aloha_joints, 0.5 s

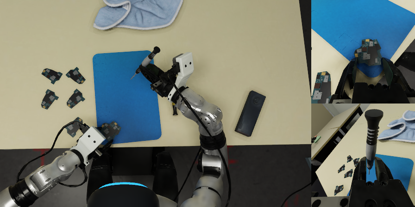R joints -47 -29 -1 -5 75 57 -7, 380 -40 166, 69 67 -28, 51 -72 -48, 14. L joints -6 71 -25 -45 -56 35 9, 207 79 16, 52 -55 -65, -73 -69 1, 47. Camera 154 -1 855, 18 -9 -98, -2 -100 9
[-0.105, 1.232, -0.443, -0.794, -0.971, 0.606, 0.150, 0.57, -0.827, -0.507, -0.012, -0.093, 1.312, 0.987, -0.125, 0.17]

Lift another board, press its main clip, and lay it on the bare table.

[-0.105, 1.224, -0.446, -0.793, -0.969, 0.613, 0.161, 0.35, -0.827, -0.507, -0.012, -0.093, 1.312, 0.987, -0.125, 0.00]
